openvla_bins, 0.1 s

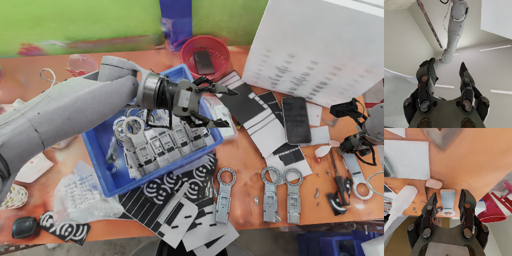R 483 68 857, 2 38 92, 97 -22 7, 54. L 79 -39 564, 97 23 -9, 23 -97 -4, 53. Camera 851, 0 -30 -95

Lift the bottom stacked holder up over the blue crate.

128 128 128 128 128 128 42 128 128 128 128 128 128 115
